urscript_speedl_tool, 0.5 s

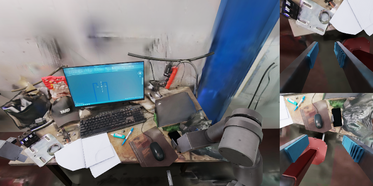R 194 492 283, -8 94 34, 97 0 23, 74. L -507 560 270, 3 98 21, 99 0 -15, 35. Base. Head 0 39. Camera 751, 0 62 79, 100 0 0

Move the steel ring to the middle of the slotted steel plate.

speedl(in_tool([0.000, 0.000, 0.000, 0.00, 0.00, 0.00]), a=5) # right
rq_move(0) # right
speedl(in_tool([0.000, 0.000, 0.000, 0.00, 0.00, 0.00]), a=5) # left
rq_move(137) # left
set_base([0.050, -0.004, -0.010])
set_head([0.00, 0.00])
